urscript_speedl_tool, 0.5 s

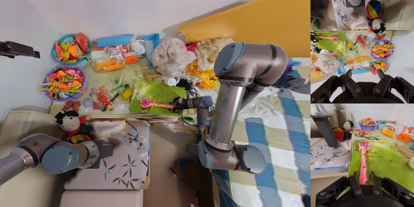R 125 890 277, -71 69 10, 14 0 99, 53. L -482 337 306, -2 88 48, -100 -3 0, 88. Camera 1429, 0 95 32, 100 0 0

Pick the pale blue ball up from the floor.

speedl(in_tool([0.056, -0.004, -0.100, 0.01, -0.03, -0.01]), a=5) # right
rq_move(102) # right
speedl(in_tool([0.000, 0.000, 0.000, 0.00, 0.00, 0.00]), a=5) # left
rq_move(0) # left
